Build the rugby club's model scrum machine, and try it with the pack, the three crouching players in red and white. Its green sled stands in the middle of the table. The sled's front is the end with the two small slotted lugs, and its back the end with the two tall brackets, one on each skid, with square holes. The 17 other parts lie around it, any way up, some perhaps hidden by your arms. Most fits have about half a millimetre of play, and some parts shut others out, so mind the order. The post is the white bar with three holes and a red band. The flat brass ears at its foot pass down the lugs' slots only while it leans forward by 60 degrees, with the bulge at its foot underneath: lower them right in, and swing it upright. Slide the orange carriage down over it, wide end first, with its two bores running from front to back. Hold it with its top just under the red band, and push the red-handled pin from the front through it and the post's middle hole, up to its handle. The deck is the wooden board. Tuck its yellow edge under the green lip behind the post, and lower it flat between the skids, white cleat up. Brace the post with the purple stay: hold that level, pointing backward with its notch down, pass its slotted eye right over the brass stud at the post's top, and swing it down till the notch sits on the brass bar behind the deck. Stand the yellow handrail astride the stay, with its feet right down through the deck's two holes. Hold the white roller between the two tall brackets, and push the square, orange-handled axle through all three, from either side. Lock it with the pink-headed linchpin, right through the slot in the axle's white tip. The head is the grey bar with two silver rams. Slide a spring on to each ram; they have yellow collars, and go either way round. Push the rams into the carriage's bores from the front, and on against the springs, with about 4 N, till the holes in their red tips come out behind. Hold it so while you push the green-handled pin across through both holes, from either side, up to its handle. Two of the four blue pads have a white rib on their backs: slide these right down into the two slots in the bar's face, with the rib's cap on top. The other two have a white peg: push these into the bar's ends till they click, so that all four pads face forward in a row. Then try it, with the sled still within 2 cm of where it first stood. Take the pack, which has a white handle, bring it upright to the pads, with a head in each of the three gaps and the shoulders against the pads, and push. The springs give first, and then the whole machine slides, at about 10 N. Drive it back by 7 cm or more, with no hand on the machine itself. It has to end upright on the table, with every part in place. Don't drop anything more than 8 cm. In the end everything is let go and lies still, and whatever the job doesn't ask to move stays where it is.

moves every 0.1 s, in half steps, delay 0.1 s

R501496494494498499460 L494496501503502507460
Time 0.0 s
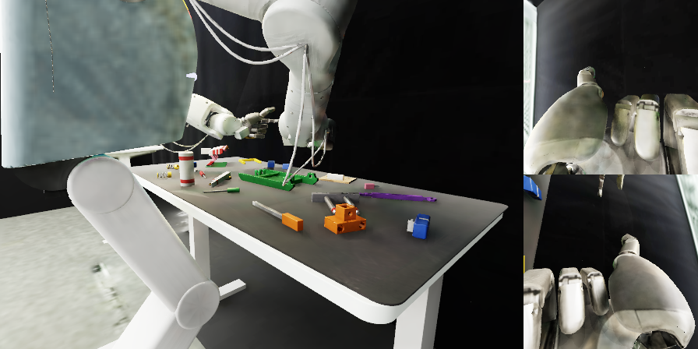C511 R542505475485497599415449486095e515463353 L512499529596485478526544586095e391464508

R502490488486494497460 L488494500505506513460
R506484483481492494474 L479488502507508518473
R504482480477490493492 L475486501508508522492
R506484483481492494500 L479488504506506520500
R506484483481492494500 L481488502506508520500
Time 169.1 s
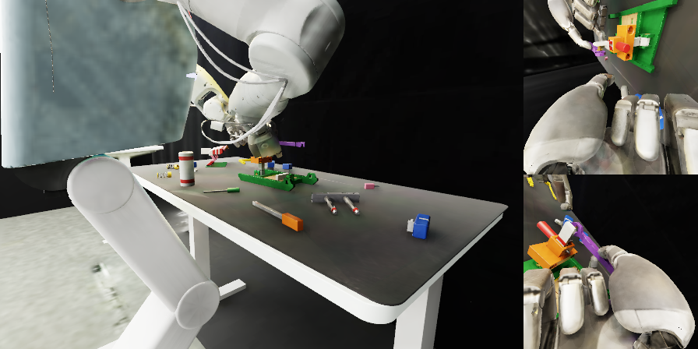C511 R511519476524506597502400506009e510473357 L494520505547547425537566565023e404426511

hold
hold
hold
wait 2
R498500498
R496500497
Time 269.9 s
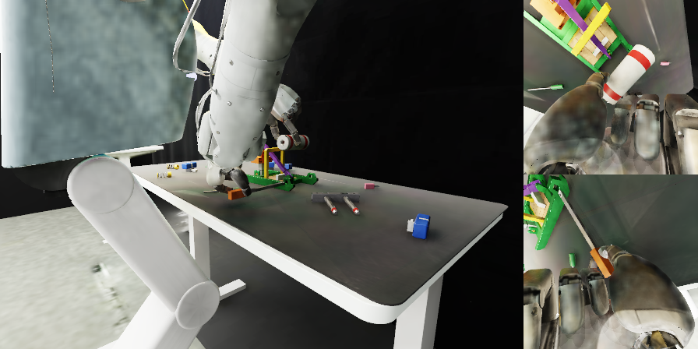C511 R486545413551563559572506431012e502454316 L518515454532588535572501431041e430430494

Re491506492 L507518495
L509524498e516498481
L509526498e519498479
L511520498
L509522498
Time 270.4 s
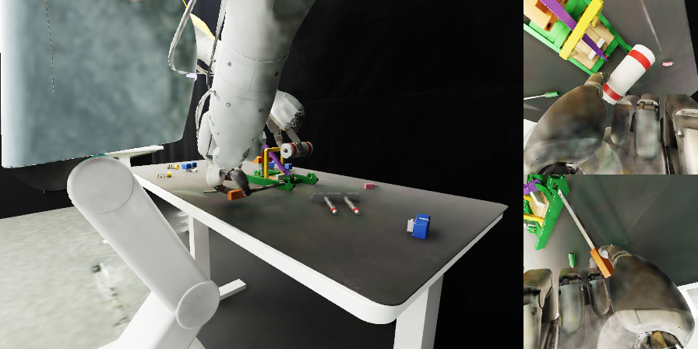C511 R486545413551563559572506431012e501455315 L521521453533587537570503429041e435431490

L507520497
L507516497
L507514497
L504514499
L504512499
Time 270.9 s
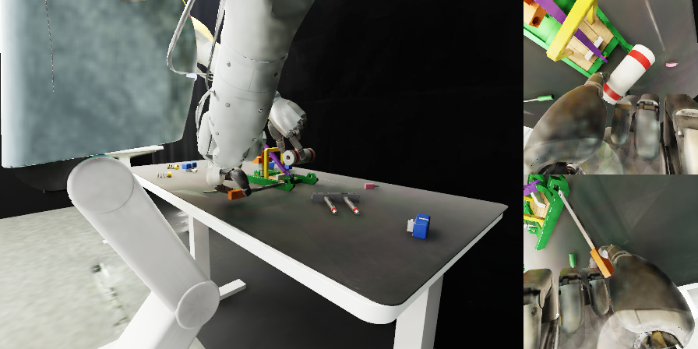C511 R486545413551563559572506431012e501455315 L522525453533587537571503429041e436434488

L504508499e508498489
L502508498e508496489
L502508498
L502508498
L502508498
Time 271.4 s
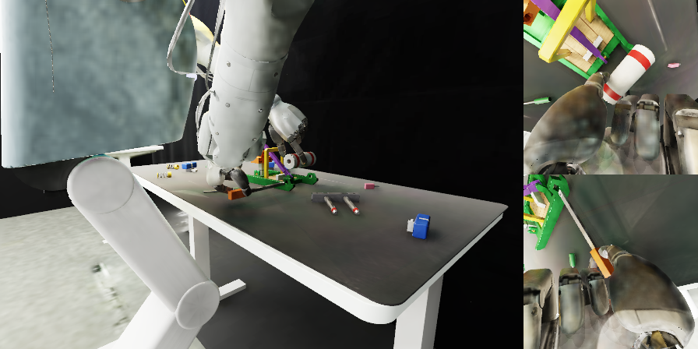C511 R486545413551563559572506431012e501455315 L523528453533587537570503429041e437435486

L500508500
L500508500
L502506500
L502506498
L502508498
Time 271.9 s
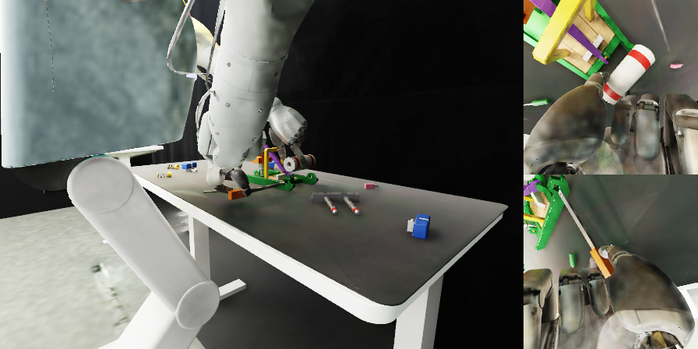C511 R486545413551563559572506431012e501455315 L523530453533587537571503429041e438436485

Re491504494 L502508498
Re491506492 L502508500
L502506500
L500506498
L500504498
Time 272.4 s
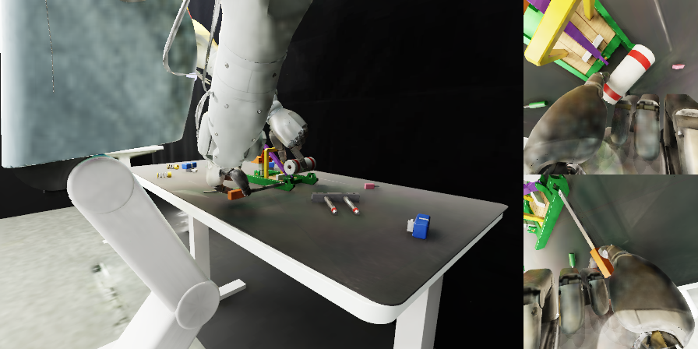C511 R486545413551563559572506431012e500455314 L523532453533587537571503429041e438438485

hold
hold
hold
hold
L500504500
